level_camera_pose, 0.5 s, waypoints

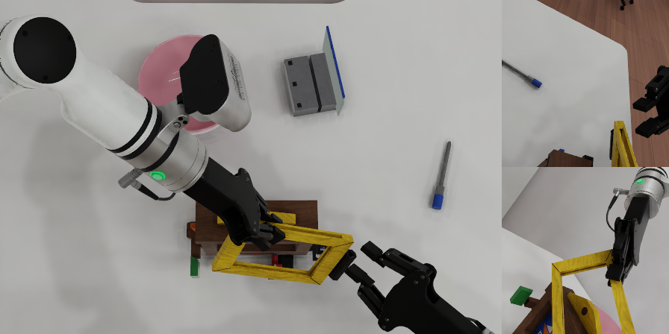R 129 746 94, -72 17 67, 41 -68 61, 29. L 23 725 131, 61 73 -30, 12 -46 -88, 11. Camera 950, 0 96 27, 100 0 0
R532687273428517567541432561029 L506681283561573470512454412011

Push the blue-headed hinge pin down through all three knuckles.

R540687270436547561559480578029 L488686273573568497521474406000
